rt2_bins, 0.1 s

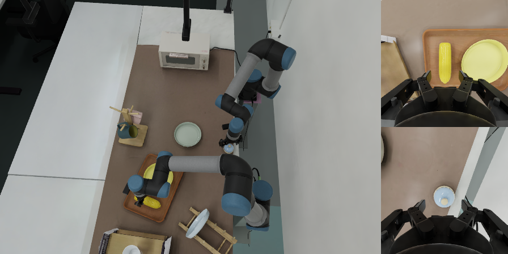R 156 105 67, 0 0 -100, -96 -29 0, 85. L 636 487 141, 0 1 -100, -30 -95 -1, 66. Camera 365 797 1663, 3 -45 -89, -100 -7 1

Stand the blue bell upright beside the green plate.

0 128 128 121 128 128 128 1 128 128 128 128 128 128 56
